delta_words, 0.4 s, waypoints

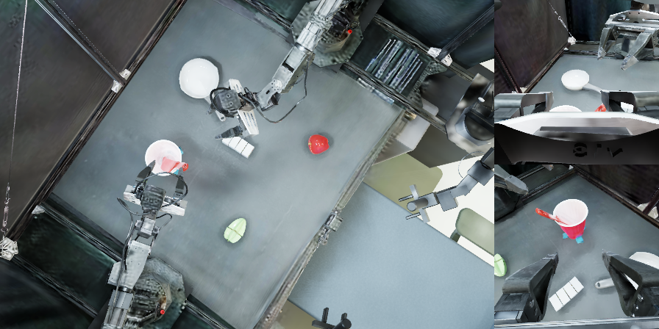R -83 1230 230, -77 55 -33, -34 8 94, 61. L -201 1198 114, 23 35 91, 96 8 -28, 61. Camera 1417, 0 99 10, 100 0 0

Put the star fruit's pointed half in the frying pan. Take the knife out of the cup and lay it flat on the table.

R right 11 down 14 near 37 tipaway 5 ccw 7 tipright 5 L right 2 up 2 away 2 tipnear 9 ccw 5 tipright 6
